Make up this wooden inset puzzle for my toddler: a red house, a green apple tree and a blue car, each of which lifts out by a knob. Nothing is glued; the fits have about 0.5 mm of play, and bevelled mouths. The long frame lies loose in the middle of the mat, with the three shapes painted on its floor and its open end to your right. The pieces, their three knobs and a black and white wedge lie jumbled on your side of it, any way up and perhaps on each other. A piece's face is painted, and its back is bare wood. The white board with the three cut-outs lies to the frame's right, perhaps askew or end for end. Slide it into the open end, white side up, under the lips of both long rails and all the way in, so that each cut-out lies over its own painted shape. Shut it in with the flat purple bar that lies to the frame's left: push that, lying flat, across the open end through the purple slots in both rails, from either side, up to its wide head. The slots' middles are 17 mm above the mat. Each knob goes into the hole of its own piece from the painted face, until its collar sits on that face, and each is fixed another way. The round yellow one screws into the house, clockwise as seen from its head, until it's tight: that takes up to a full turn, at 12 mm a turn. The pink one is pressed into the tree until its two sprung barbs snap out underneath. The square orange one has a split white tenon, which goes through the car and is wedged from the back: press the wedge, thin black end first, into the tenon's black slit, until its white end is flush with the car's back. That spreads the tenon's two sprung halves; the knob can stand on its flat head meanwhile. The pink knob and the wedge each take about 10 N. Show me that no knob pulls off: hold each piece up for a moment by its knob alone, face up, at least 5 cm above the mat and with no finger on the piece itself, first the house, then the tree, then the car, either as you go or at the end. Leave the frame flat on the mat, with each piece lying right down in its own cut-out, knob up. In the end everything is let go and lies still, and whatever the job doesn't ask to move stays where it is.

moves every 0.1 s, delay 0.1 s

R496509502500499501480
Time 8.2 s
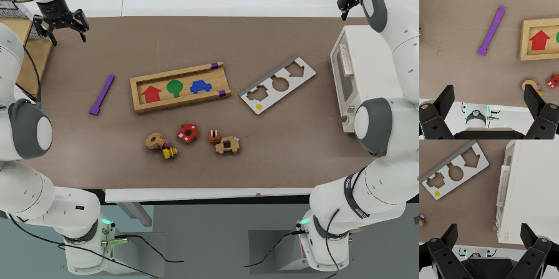C566 R610701442502600492599499511088e604661333 L391722434504598483599498515088e392661327

R493517504500497503480
R488530508501495505482
R483539511501493507500
R484538510501493507500
R483539509502492508500
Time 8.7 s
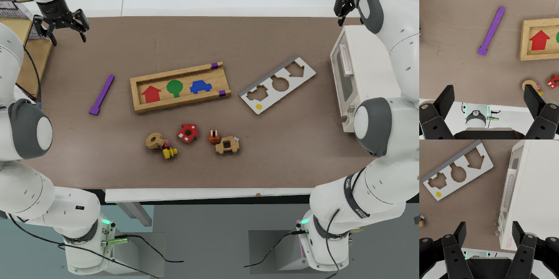C566 R607709444500600491599501515067e604661334 L391722434504598483599498515088e392661327

R481540510502492508500
R480542510503492509500
R483533508502494507500
R483534508502493507500
R482535509503493508500
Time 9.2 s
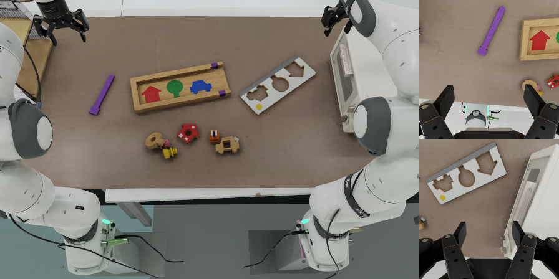C566 R601724447493599491597509523067e604661335 L391722434504598483599498515088e392661327

R480539511503492509500
R484532508503494508500
R483534509503493508500
R482535510503493508500
R480539511504492508500
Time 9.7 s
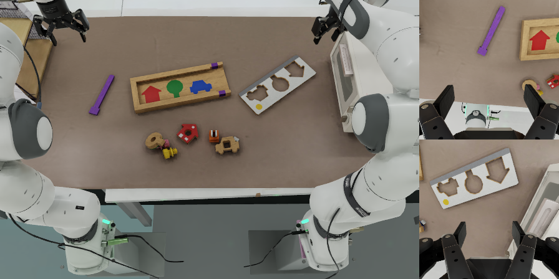C566 R596737450486599491594516531067e604662337 L391722434504598483599498515088e392661327

R483532509503494507500
R482534509503494507500
R481535510503493508500
R479539512504492509500
R483532510503494507500
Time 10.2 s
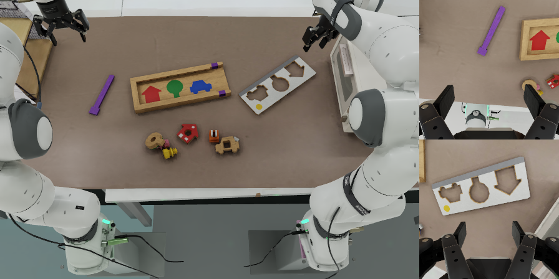C566 R590750454480598492589522539067e603663341 L391722434504598483599498515088e392661327

R483533510504494507500
R481534511504494508500
R480537512505493508500
R479541512504493508500
R479543513504492508500
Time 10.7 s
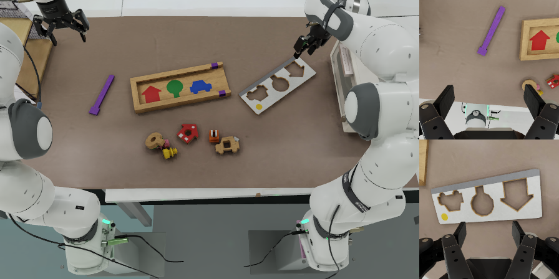C566 R584764457473596492584527547067e602666347 L391722434504598483599498515088e392661327

R482535511504494507500
R483533512504494507500
R484529511504495507500
R486523509504496507500
R488520509504496506500
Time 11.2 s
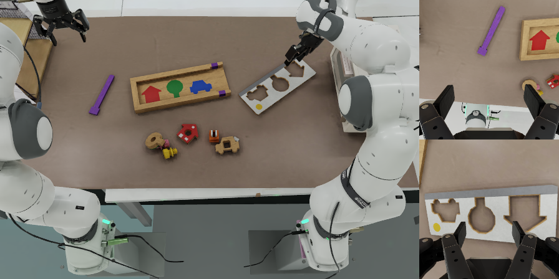C566 R578778460467594492578532554067e601669354 L391722434504598483599498515088e392661327

R490518508504497505500
R491514507504497505500
R492512506503498505500
R493510506503498504500
R494509506503499504500
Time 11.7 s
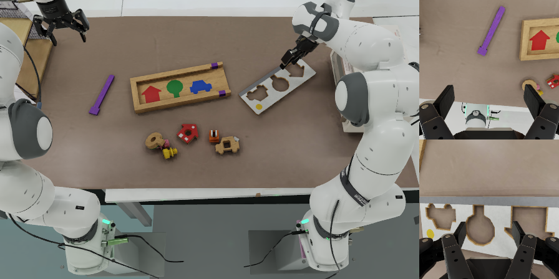C566 R575785462464593492574534558067e601672358 L391722434504598483599498515088e392661327

R494508506503499504500
R494508506503499504500
R494508506503498504500
R495506506503499504500
R496504505502499504500
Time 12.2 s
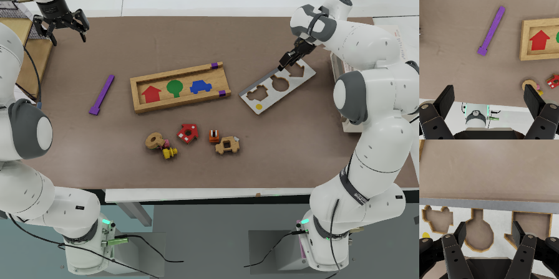C566 R574788462462592493572534560067e601673360 L391722434504598483599498515088e392661327

R498501505502500503500
R498499505502500503500
R498498505502500503500
R498498505502500503500
R498499505502500502500
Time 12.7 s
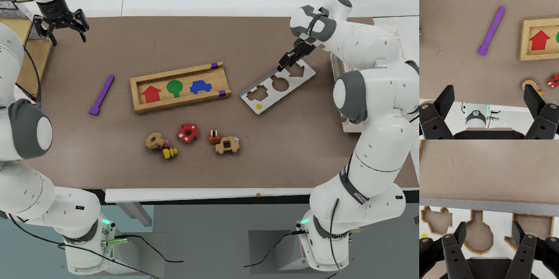C566 R573789463461592493572535560067e601673361 L391722434504598483599498515088e392661327

R499499504
R499500502
hold
hold
hold
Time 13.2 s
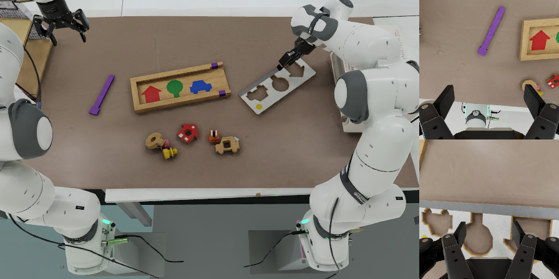C566 R573789464460591494571535561067e601673361 L391722434504598483599498515088e392661327

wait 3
R500501500500500498500
R500502500501500495500
R501505499501500489500
R501508497501500482500
R502510494501501478500
R502510493501501477500
R505509492502501479500
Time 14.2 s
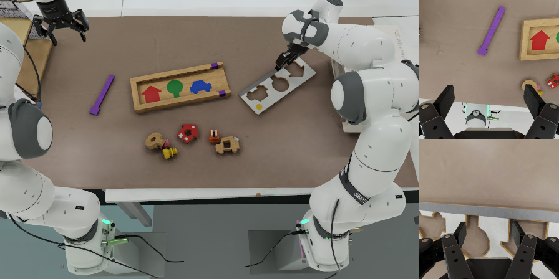C566 R572791465472596496575524562067e599673361 L391722434504598483599498515088e392661327

R508507493502502481500
R510505493502502483500
R510503494501502484500
R510504494501502487500
R509506495501502489500
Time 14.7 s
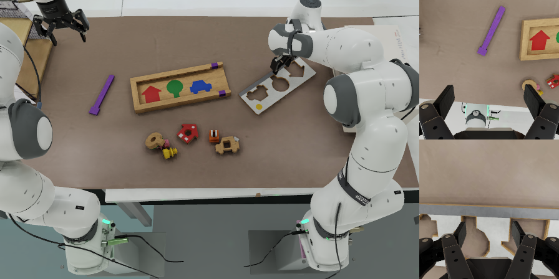C566 R571794464491600498578508563067e595674360 L391722434504598483599498515088e392661327

R509508496501501491500
R510510497501501493500
R509510498501501494500
R509510498501502495500
R509509498501502495500
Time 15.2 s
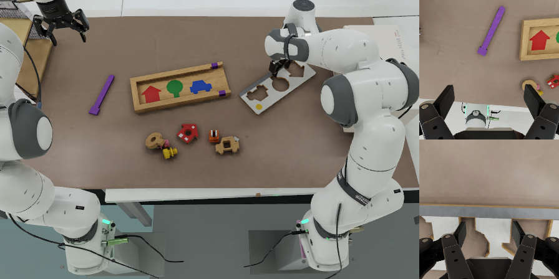C566 R572797463496600498578505563067e593674361 L391722434504598483599498515088e392661327

R508506498501502495500
R508503497501501495500
R508500497501501495500
R508499497501501495500
R508499497502501495500
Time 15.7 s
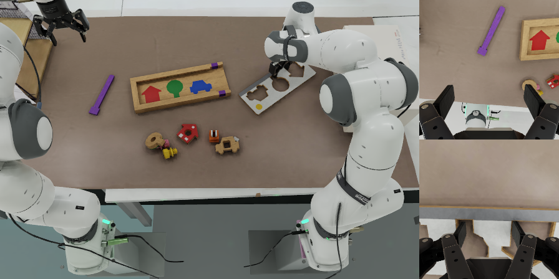C566 R572799463496600498578504563067e593675362 L391722434504598483599498515088e392661327

R508499497502501495500
R506499497501501496500
R503498496
R502497497
R502496498
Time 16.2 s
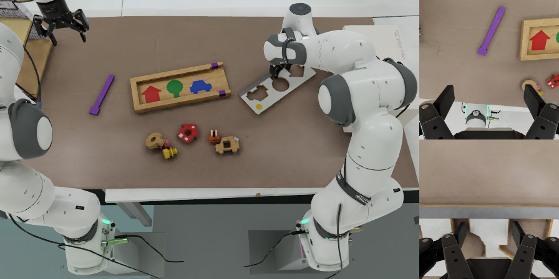C566 R573800463500600499578500562067e592675361 L391722434504598483599498515088e392661327

R501496498
R501497498
R500499498
hold
hold
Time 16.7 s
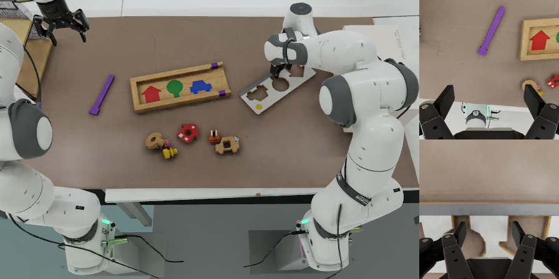C566 R574798462500600500579500562067e592674360 L391722434504598483599498515088e392661327

hold
R499502502
R499504504
R499506504
R499508504
R499510504
R499512504
R499513505
R499514505
R499514505
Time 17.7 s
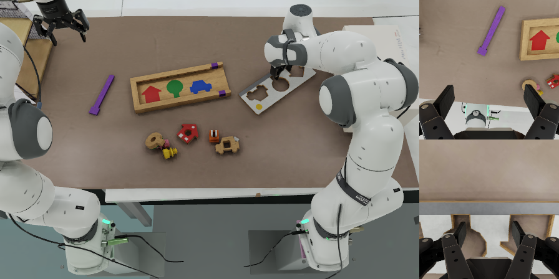C566 R574800462500600499579500562067e592674361 L391722434504598483599498515088e392661327

R499514506
R499514506
R498513506
R498514506
R499516506
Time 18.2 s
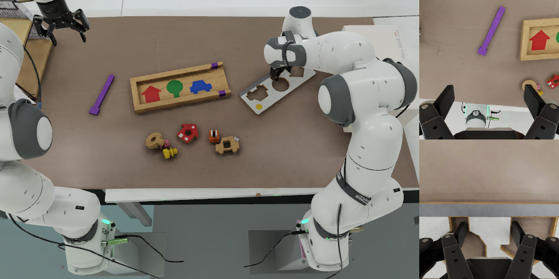C566 R574802462500600500579500562067e592675361 L391722434504598483599498515088e392661327

R499518505
R499520505
R500500500
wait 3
R499498500
R499497501
R498495501
R498495501
R498495501
R498497500
R498498500
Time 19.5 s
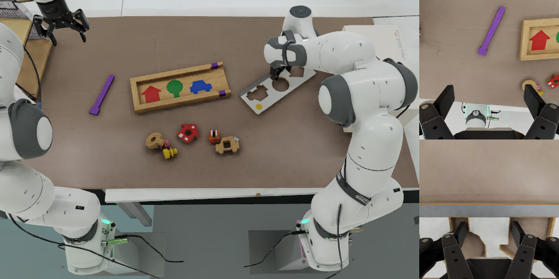C566 R574801462500600501579499562068e592675361 L391722434504598483599498515088e392661327

R498498500
R498498500
R498498500
R499499500
hold
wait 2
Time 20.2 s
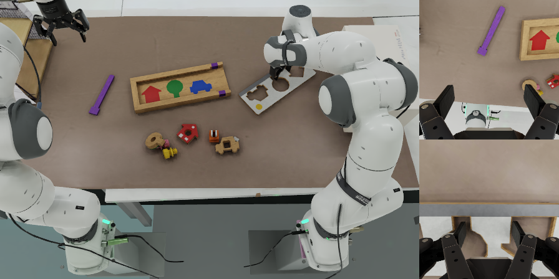C566 R573800462500600500578500562067e592675361 L391722434504598483599498515088e392661327

hold
hold
hold
hold
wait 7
R499501501500500500460 L502505500501503498472
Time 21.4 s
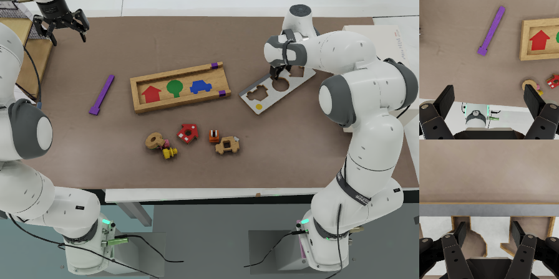C566 R574800462500600500579500562067e592675361 L391722434504598483599498515088e392661327

R500501501500500500460 L504510499502506497472
R500500501500500500460 L508517499503511494473
R500500501500500500460 L511523498504514492489
R500500501500500500460 L515529495505518489500
R500500501500500500460 L517532493507520488500
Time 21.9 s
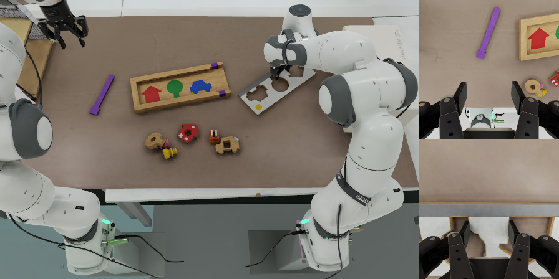C566 R574800462500600500579500562057e592675361 L392727435506598484600495505060e392661327

R500492501 L518533490508522487500
R500485500 L519532488509523486500
R499470500500499500490 L519532486510523486500
R498457499500498500490 L519531486511523487500
R494459496501490500490 L519531486512523487500
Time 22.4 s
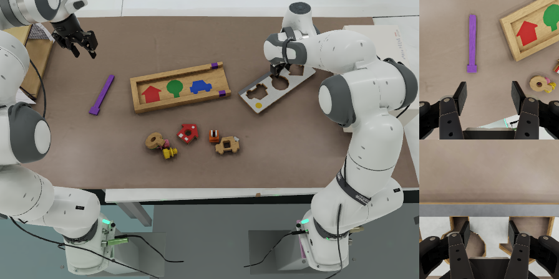C566 R573798463501600499578500562057e592674361 L398740436516598488595482476061e392661324

R490465492501483500490 L519531487512523487500
R486477489500476501490 L519531487513522488500
R485487488500473500490 L519531488513522488500
R485492489500472500490 L519530488514522488500
R486494489500471500490 L519530488514522488500
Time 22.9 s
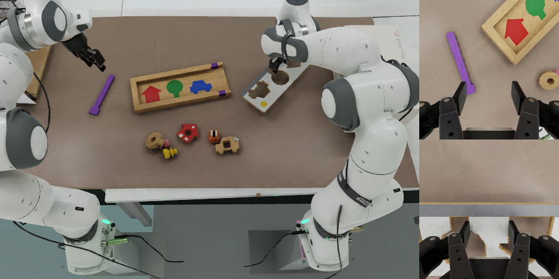C566 R568789463501600500563500577057e593672358 L404754434526596495581475447061e391660321

R486494489500471500490 L519529489514522489500
R486494489500470500490 L519529489515522489500
R486494489500470500490 L519528490516521490500
R486494489500470500490 L518529491516521490500
R486494489500470500490 L517528491516520491500
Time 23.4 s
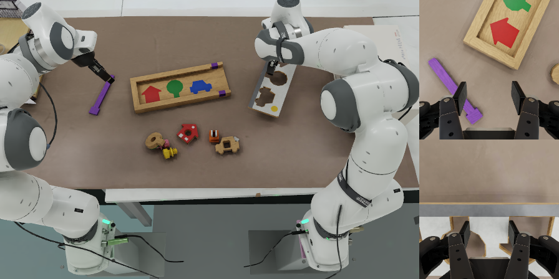C566 R561789461502600499529500596057e592672357 L411768432538593502556478420061e391660321

R486494489500470500490 L516528493515519492500
R486494489500470500490 L515526495515517493500
R486494490500470500490 L514526496514516494500
R487494490500471500490 L512524498513514494500
R487494490500471500490 L510523499511513495500
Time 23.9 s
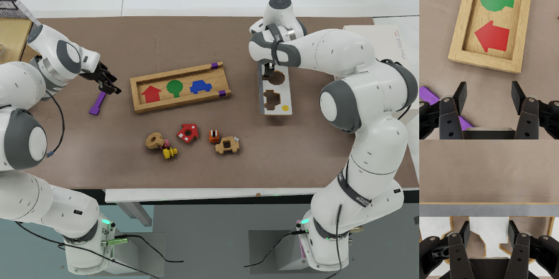C566 R556789459502600499497501600057e591672357 L416777430546589507537488408061e391660322

R487495491500470500490 L508522500510511496500
R488495491500470499490 L507522501509509497500
R491495492500471499490 L506522501508507497500
R493495493500471499490 L505523501506505498500
R497496494500471500490 L503524501505503499500
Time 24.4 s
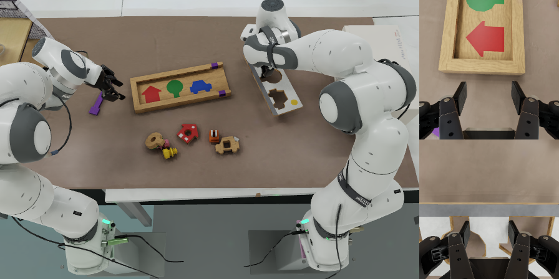C566 R550789457503600500462501593057e591672357 L419785430551586509524496403061e392661326

R499496495500472500490 L502524502504502499500
R501496496500472500490 L501524502503501499500
R502496496500472499490 L500524502
R502497496500472499490 L501522502
R501497496500472499490 L502519503
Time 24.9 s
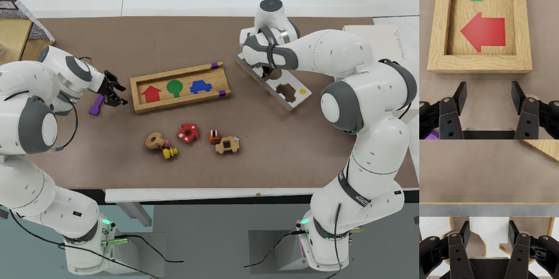C566 R549788457503600500434502575057e591672357 L419793429552585510522498402061e394662331

R501497495499471499490 L504513504
R501498495499471499490 L506508505
R501498495499471499490 L508504506
R502498495499472499490 L509501507
R502498495499472499490 L510500507
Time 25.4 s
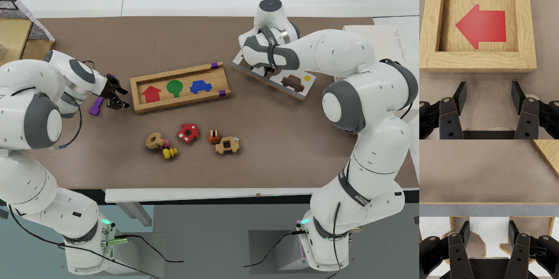C566 R549788457504600500413503548057e592672357 L420797429552585509522498402061e395663335

R502499495499472499490 L510501508
R501499495499472499490 L508501507
R501499495499472499490 L506501507
R501499495499472499490 L504501507
R502499495499473499490 L503501507
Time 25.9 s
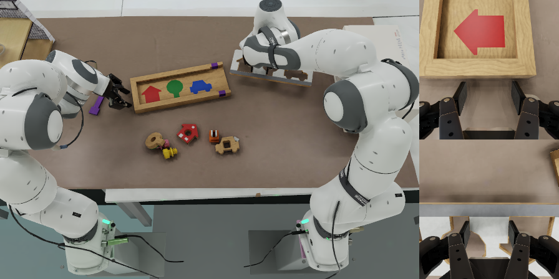C566 R549788457504600501401504514057e593672358 L422797429552585510521498402061e396663335

R502499495499475499490 L503501507
R502500495499477499490 L502501506
R501501495499480499490 L502501505
R501501495499481499490 L500501503
R502508495499485499490e509501504
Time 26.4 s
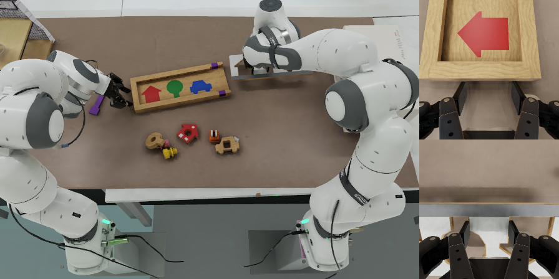C566 R549788457505600501401505488057e594672358 L423798431552585511522500402061e396664335

R502512495499489499490e511503506
R502515496499492500490
R502516496499494500490
R499514496500495500490
R496511497501496500490
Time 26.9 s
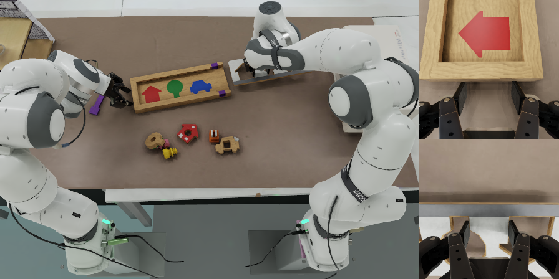C566 R550792457506600499402506481057e597674361 L423798431552585511522500402061e396664336

R495509498502496501490e508502504
R493507498502497501490e509502504
R492506498
R494505498
R495504498
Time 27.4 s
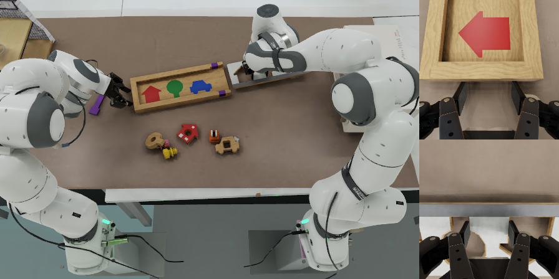C566 R549795456506600499402506479057e598675363 L423798431552585511522500402061e396664336

R495503498
R496502498
R496502499
R497502499
R498502498
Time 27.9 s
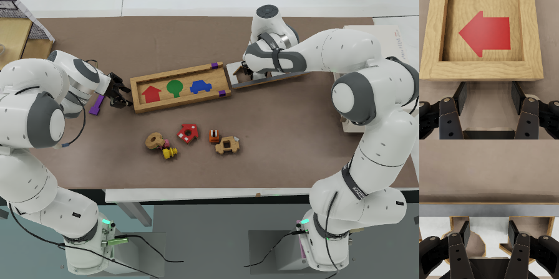C566 R548795456505600500402505479057e599676363 L423798431552585511522500402061e396664336

R499502497
R500501497
R501500497
R501498498
R501498499
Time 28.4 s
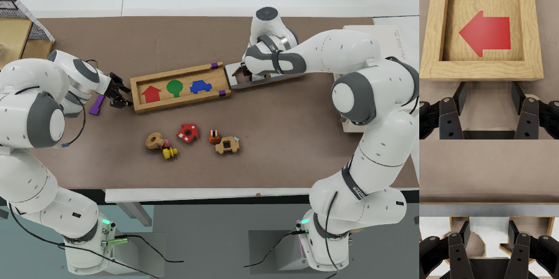C566 R548796456505600501403505478057e599676363 L423798431552585511522500402061e396664336

R501497499
R501497499
R501497499
R501497499
R501498499
R501499499
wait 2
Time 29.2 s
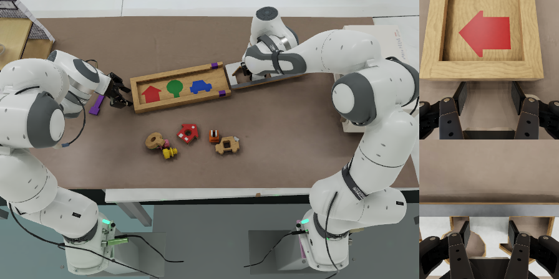C566 R548796456505600501403505478057e598675363 L423798431552585511522500402061e396664336

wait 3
R498500500
R495500501
R492500501
R489501501
R487501500e505506508
R488501501e507506508
R489504501
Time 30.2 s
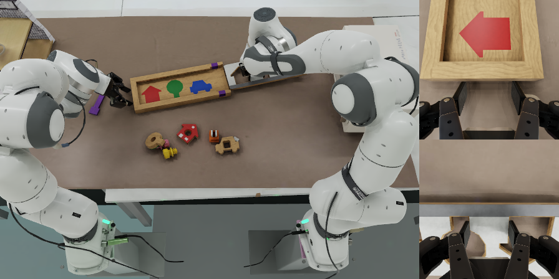C566 R545795455506600503403506478057e598675363 L423798431552585512522500402061e396664336

R492509501
R493512501
R493512501
R491512502498499501490e509512515
R490511504498498501490e510513516
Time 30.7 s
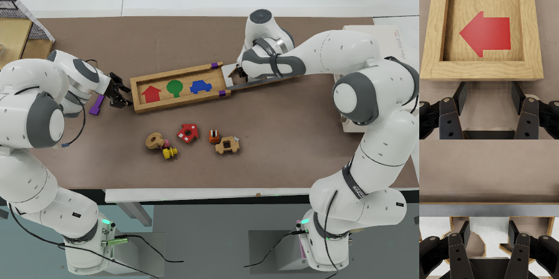C566 R543796454506600503403507478057e599676364 L423798431552585512522500402061e396664336

R489511504498498502490
R489510503498499502490
R488511501497501502490
R486512499497502502490
R485512498497502502490
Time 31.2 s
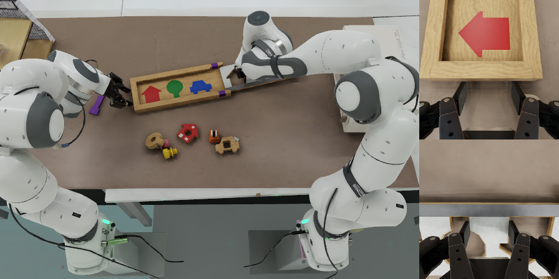C566 R542797454506600503403507477057e600677365 L423798431552585511522500402061e396664336

R484512497497502502490e506512515
R484512496497502502490e506512514
R483512497497501502490
R485511499497499502490
R487511501497498501490
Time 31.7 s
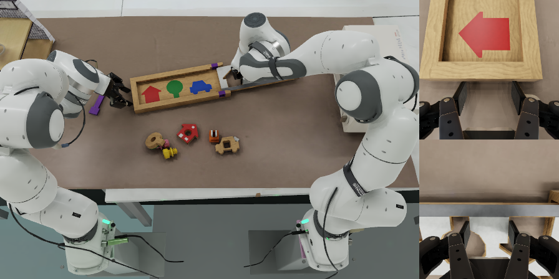C566 R538797453505600503402506480057e601677366 L423798431552585511522500402061e396664336

R486511502497497501490
R485511502496497502490
R485511502496497502490
R485510501496498502490
R485510500496500502490
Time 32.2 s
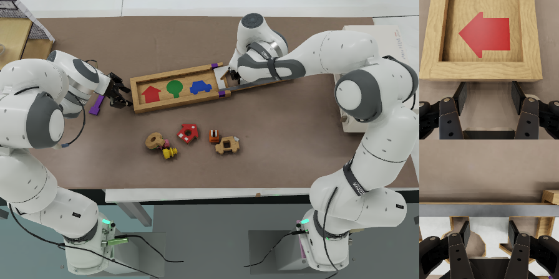C566 R536797452504600504403505478057e601678367 L423798431552585511522500402061e396664336

R486509499496500501490e505514516
R485509498496501502490e505514515
R484509497496502503490
R486509498496503504490
R487508500496501504490
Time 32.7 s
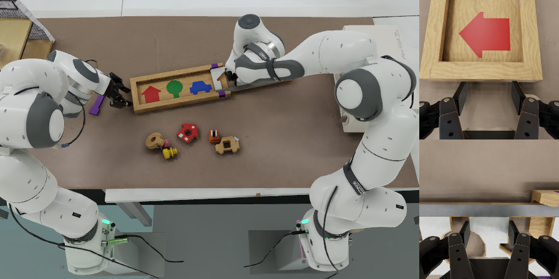C566 R532798451503600503402504479057e601679368 L423798431552585511522500402061e396664336

R486508502496499505490
R487508503496498505490
R485508503497497505490
R484507504497496504490
R485507504497496504490
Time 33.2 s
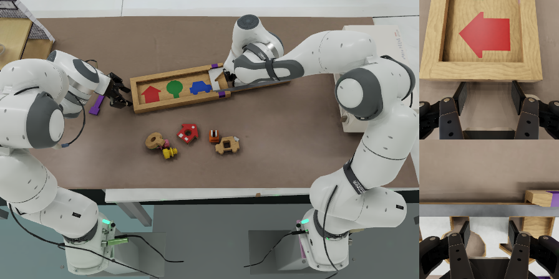C566 R530798450502600502402502479057e601680369 L423798431552585511522500402061e396664336

R485507503497497504490
R484507503497499504490
R483507502497499504490e505514515
R480507501497500504490e504515515
R478507500497501505490
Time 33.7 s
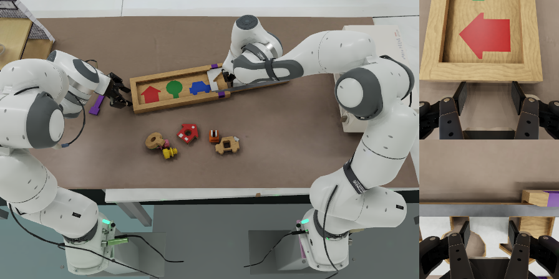C566 R528798450501600502402501478057e601680369 L423798431552585511522500402061e396664336

R480507500497502505490
R479507501497501504490
R477507501497499504490 L502500500
R476508501497499504490 L502500500
R474508501497498504490 L502500500
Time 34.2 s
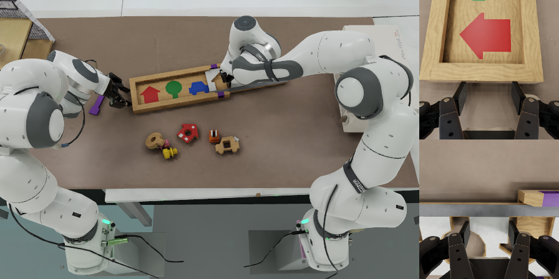C566 R527798449501600502402501479057e601681370 L422798431552585512522500402061e396664336

R473507501497497504490 L502500500
R472507501497497504490 L502500500
R471507500496498504490 L502500500
R469507499496499504490 L502500500
R468507498497500504490 L502500500
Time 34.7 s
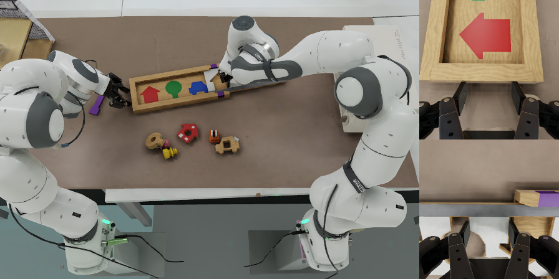C566 R525798449501600502402501478057e601681370 L422798431552585512522500402061e396664336

R468507498497501505490 L502500500
R468507497497501505490 L502500500
R470507498497502504490 L502500500
R470507499497500504490 L502500500
R470507500497499504490 L502500500
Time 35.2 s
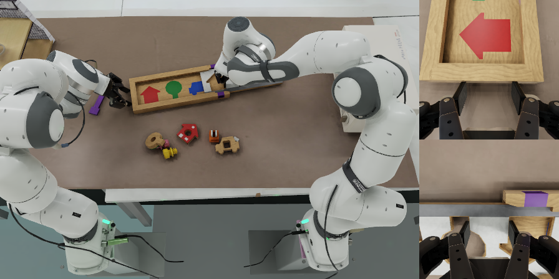C566 R521798448501600502402501479057e599682371 L422798431552585511522500402061e396664336

R473507501497499504490 L502500500
R474507501497499504490 L502499501
R473507501497499504490
R473507501496499504490
R474507501496499504490
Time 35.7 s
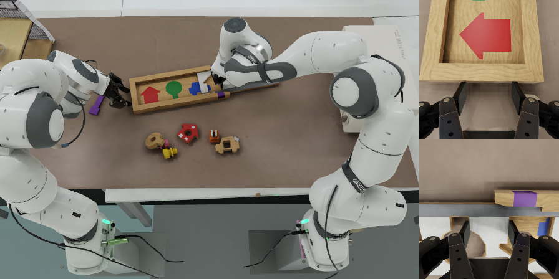C566 R518798447500600502402501478057e598683372 L422798431552585511522500402061e396664336

R476507501497499504490
R478507501497499504490
R479507501497499504490
R480507501497500504490
R481507501497500504490
